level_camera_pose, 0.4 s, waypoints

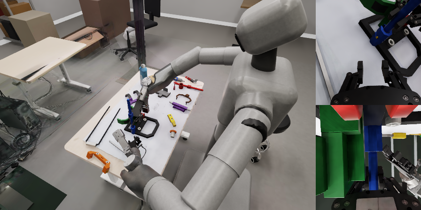R -146 753 644, -35 50 -79, 91 -1 -41, 14. L -137 783 542, -19 50 85, 78 -44 44, 31. Camera 844, 0 69 72, 100 0 0
R464688411465550421591499459014 L466696386481550585578456544031

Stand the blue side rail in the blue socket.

R463688412464550421591499458025
